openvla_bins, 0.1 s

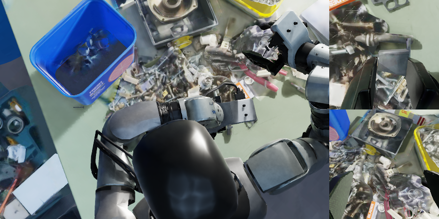R 201 -148 860, -61 -40 68, 68 -70 20, 82. L 133 28 975, 31 11 94, 17 97 -17, 29. Camera 1016, 0 -20 -98

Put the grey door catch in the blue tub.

128 128 128 128 128 128 255 115 117 120 130 123 125 0
